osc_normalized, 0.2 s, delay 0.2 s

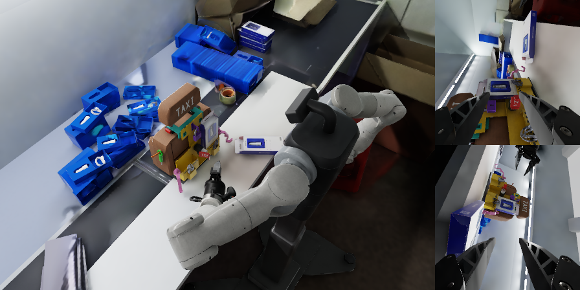R 142 -299 91, 86 47 20, -30 15 94, 42. L 306 72 164, 43 -89 -16, -12 11 -99, 52. Camera -124 705 1227, 36 -53 -77, -83 -56 0

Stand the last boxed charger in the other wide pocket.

[-0.001, 0.048, -0.157, 0.085, 0.138, -0.156, -0.02, -0.031, -0.101, -0.001, 0.068, -0.134, -0.131, -0.25]
